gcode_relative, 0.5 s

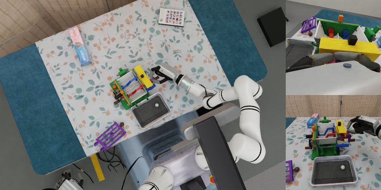R 427 -58 142, -6 94 -33, 98 11 14, 0, tips -11 84 125, -9 110 131, -17 87 81, -34 86 77, -53 91 74. L 181 478 154, 58 -18 -79, 74 52 42, 35, tips -5 66 135, -4 124 142, 7 85 85, 25 87 81, 44 93 78. Camera 255 77 1385, 10 -5 -99, -44 -90 0

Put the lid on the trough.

T1 G91 G1 X3.6 Y-49.4 Z-36.7 A-9.4 B5.4 C-0.7 S32.0
T1 M100 (thumb) -0.1 -10.3 3.9
T1 M100 (index) -0.9 10.5 5.0
T2 G91 G1 X80.0 Y-61.0 Z-41.7 A-7.6 B19.1 C-19.3 S26.8
T2 M100 (thumb) 0.0 1.2 -0.3
T2 M100 (index) 0.1 -1.7 -0.5
